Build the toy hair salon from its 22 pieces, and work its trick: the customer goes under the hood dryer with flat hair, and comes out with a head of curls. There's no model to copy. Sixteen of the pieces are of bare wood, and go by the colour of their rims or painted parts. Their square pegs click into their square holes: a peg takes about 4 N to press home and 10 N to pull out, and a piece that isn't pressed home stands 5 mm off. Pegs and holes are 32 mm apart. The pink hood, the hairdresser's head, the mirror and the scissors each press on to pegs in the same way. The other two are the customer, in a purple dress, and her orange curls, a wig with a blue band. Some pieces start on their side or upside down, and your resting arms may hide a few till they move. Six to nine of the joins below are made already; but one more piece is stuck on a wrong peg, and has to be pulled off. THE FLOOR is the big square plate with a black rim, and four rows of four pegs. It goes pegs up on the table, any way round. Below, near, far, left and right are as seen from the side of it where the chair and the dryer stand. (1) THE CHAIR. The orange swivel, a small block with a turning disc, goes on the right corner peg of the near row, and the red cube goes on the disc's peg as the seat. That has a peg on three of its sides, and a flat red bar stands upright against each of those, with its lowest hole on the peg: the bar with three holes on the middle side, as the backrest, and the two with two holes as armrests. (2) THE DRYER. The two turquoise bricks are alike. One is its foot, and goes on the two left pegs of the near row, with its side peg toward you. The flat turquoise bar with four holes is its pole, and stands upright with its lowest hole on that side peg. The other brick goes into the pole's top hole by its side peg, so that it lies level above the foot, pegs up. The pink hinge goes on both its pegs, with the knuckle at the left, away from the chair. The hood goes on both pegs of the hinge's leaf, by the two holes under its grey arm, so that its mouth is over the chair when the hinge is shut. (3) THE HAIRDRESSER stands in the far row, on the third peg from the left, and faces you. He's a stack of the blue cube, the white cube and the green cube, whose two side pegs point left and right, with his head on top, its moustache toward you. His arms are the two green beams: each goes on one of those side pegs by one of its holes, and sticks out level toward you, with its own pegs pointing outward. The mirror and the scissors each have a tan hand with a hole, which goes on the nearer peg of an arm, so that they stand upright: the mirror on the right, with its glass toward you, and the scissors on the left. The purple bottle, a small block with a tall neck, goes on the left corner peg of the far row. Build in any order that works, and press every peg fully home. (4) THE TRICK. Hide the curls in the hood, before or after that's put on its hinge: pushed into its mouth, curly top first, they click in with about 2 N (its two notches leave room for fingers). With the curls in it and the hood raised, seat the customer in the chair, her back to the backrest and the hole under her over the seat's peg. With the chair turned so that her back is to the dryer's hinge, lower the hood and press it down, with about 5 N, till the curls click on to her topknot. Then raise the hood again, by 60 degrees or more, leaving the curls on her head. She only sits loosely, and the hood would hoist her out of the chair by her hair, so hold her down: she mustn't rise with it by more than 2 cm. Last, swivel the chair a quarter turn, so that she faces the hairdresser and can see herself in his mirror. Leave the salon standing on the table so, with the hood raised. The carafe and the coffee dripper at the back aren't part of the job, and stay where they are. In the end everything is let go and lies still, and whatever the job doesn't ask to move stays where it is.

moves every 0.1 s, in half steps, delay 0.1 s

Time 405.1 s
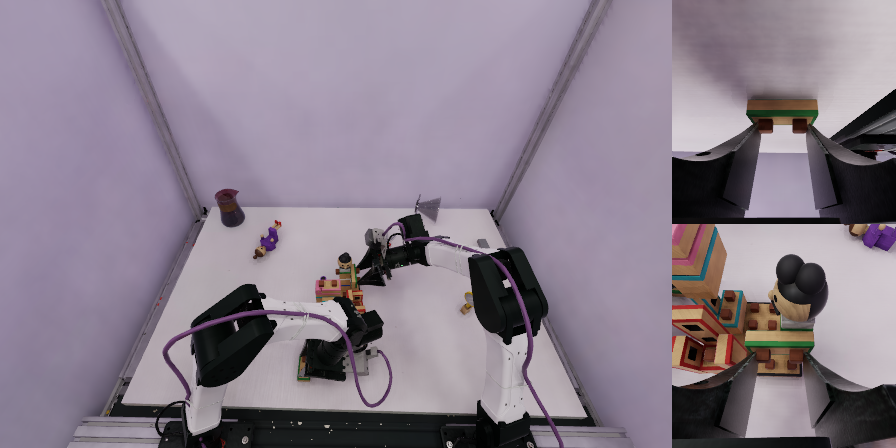C545 R515680377405532496496500600045 L480700321473596501497501400044

L469430505482500455490
L457434507479500437490
L446448513482502423490
L458462522490504413490
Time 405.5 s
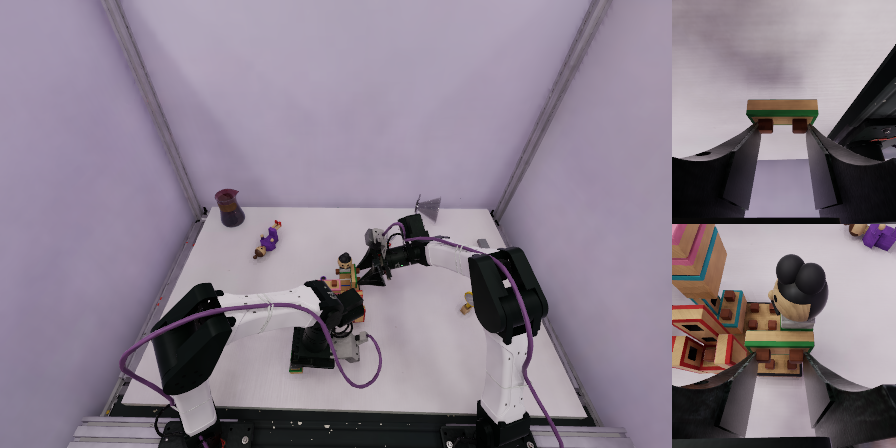C545 R515680377405532496496500600045 L473692323490599495499495400044

L477472540502504409490
L490474554513502408490
L512472571522500406490
L528468583529496406490
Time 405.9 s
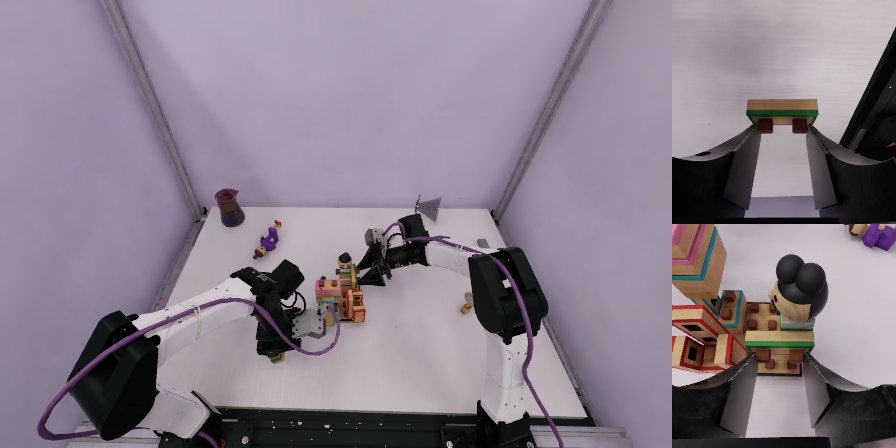C545 R515680377405532496496500600045 L462689329526597496506494400044

L548462597532496405490
L560454604535496403490
L567444612538500402490
L568440618541502401490
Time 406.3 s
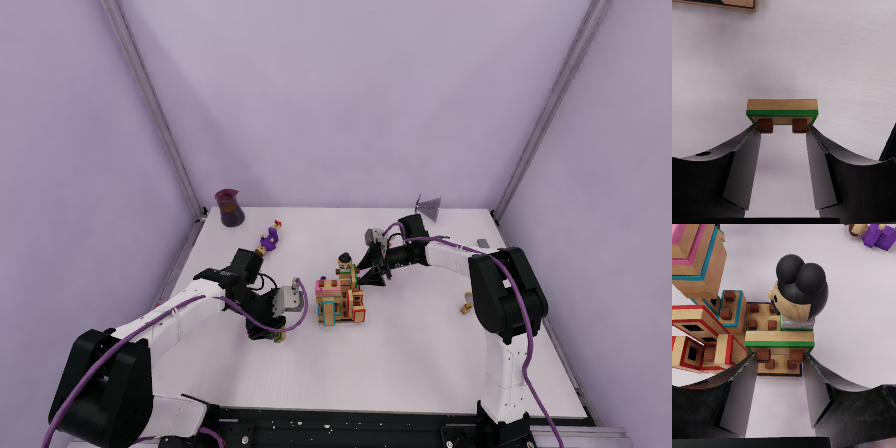C545 R515680377405532496496500600045 L462687342559580510515501401044

L570440619542508407490
L567434620545512410490
L572430615540518419490
L575428610534524425490
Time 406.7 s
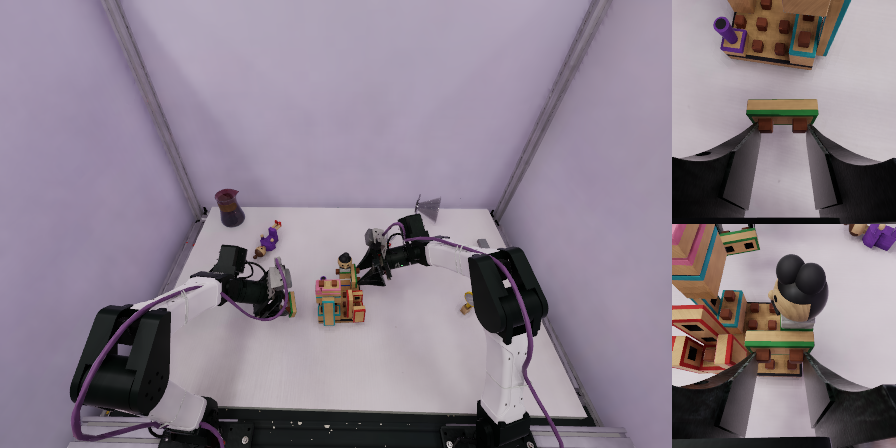C545 R515680377405532496496500600045 L469686359583552521520508402044

L581436588516528444490
L585438577505532459490
L586440552497532473490
L585454526489532482490
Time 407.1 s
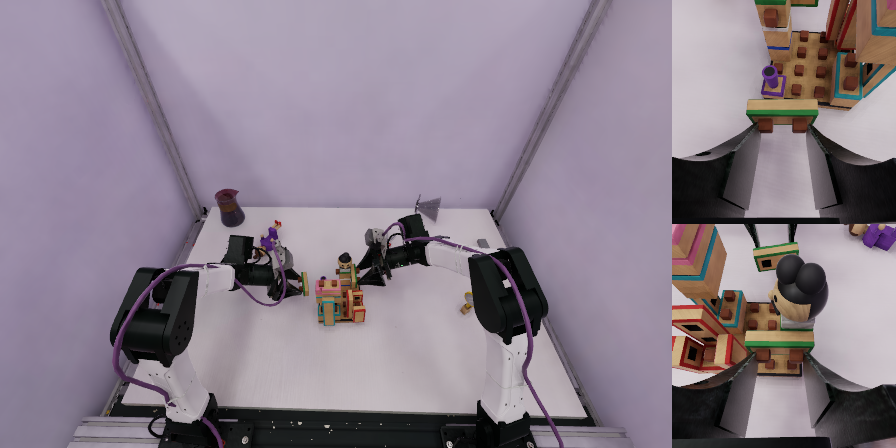C545 R515680377405532496496500600045 L478685375593533517515508401044

L572472495485524487490
L562478485485516489490
L549476480490512490490
L542470487495508488490
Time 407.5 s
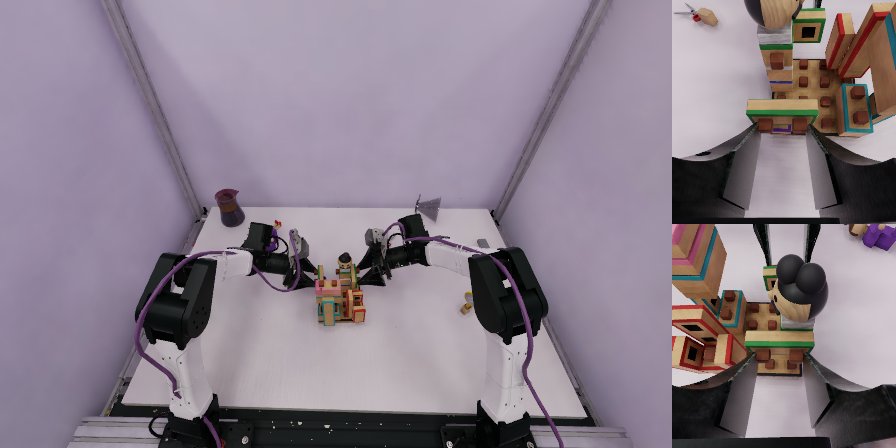C545 R515680377405532496496500600045 L488684377594532506506502400044

L529468498500506488490
L519468504504504489490
L511470504504504489490
L509470505506504490490
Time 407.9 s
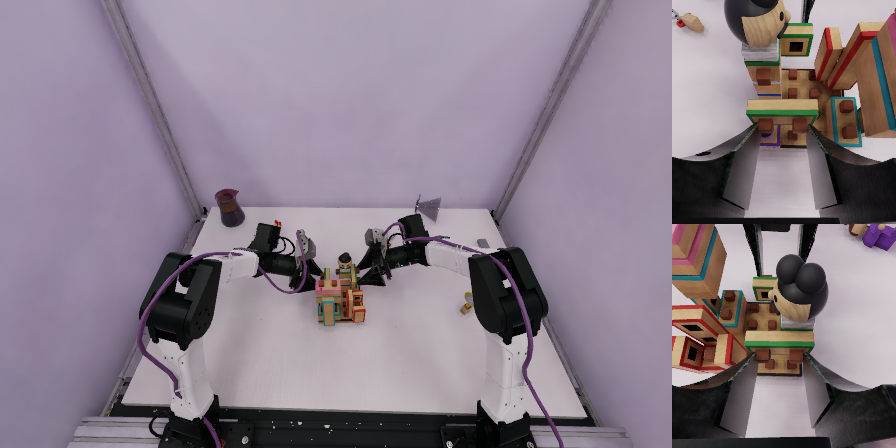C545 R515680377405532496496500600045 L492684375595532503504498400044

L509472505506504490490
L509472505506504490490
L509472505506504490490
L507472504505504491490
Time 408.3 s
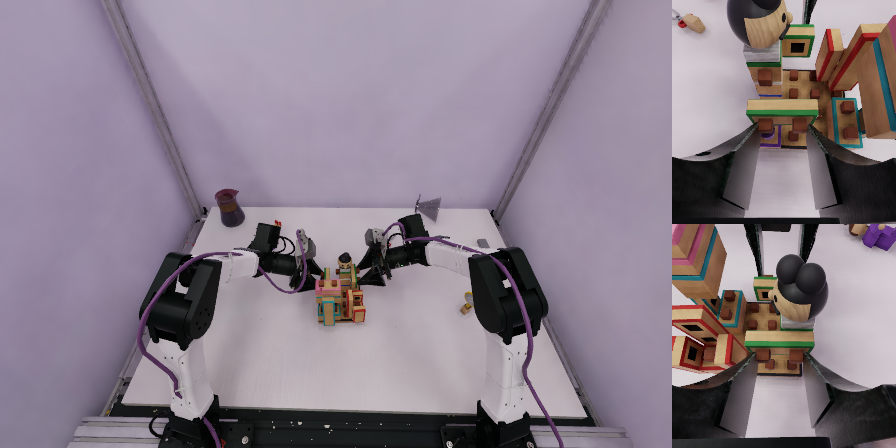C545 R515680377405532496496500600045 L492684376595531504504498400044

L508472502505504491490
L508472502505504491490
L508472502505504491490
L508472502505504491490
L508472502505504491490
L508472502505504491490
L508474502507504492490
